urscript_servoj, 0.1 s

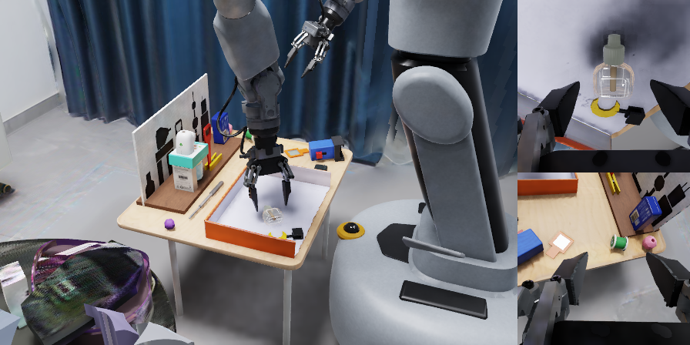R joints -27 8 -50 95 26 13 -22, 389 -312 211, 40 55 -73, 92 -28 28, 60. L joints -14 -81 112 -81 -123 40 -26, 302 125 43, -17 19 -97, -76 -65 0, 72. Camera -54 1102 756, 32 -80 -51, -93 -36 -1
servoj([-0.4696, 0.1404, -0.8669, 1.6563, 0.4600, 0.2348, -0.3851]) # right
rq_move(100) # right
servoj([-0.2379, -1.4069, 1.9562, -1.4203, -2.1425, 0.7065, -0.4611]) # left
rq_move(69) # left

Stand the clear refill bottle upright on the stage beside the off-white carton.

rq_move(97) # right
servoj([-0.2464, -1.4512, 2.0166, -1.3948, -2.1580, 0.6765, -0.4128]) # left
rq_move(67) # left
